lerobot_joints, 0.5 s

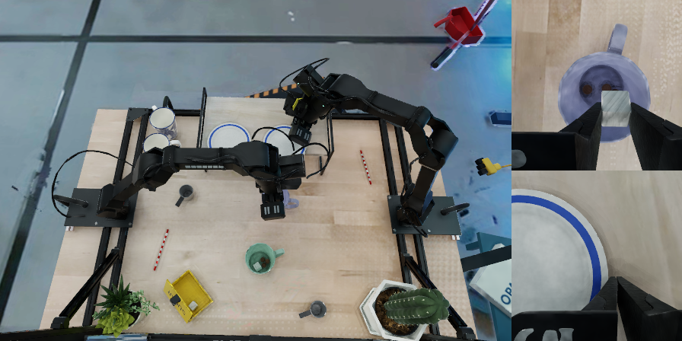R joints -37 106 92 -51 -8 -19, 249 -94 166, 14 40 -91, 96 -29 2, 0. L joints 4 130 127 -73 1 -2, 26 -34 141, 0 -24 -97, -100 -8 2, 18. Camera -289 16 1026, 40 1 -92, 2 -100 0
{"right_j1.pos": -37.2, "right_j2.pos": 106.0, "right_j3.pos": 91.7, "right_j4.pos": -51.3, "right_j5.pos": -8.3, "right_j6.pos": -18.8, "right_grip.pos": 0, "left_j1.pos": 3.8, "left_j2.pos": 130.1, "left_j3.pos": 127.3, "left_j4.pos": -72.8, "left_j5.pos": 0.7, "left_j6.pos": -1.9, "left_grip.pos": 23}

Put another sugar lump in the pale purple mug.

{"right_j1.pos": -37.2, "right_j2.pos": 106.0, "right_j3.pos": 91.7, "right_j4.pos": -51.3, "right_j5.pos": -8.3, "right_j6.pos": -18.8, "right_grip.pos": 0, "left_j1.pos": 4.0, "left_j2.pos": 129.3, "left_j3.pos": 124.0, "left_j4.pos": -68.8, "left_j5.pos": -0.3, "left_j6.pos": 0.2, "left_grip.pos": 5}
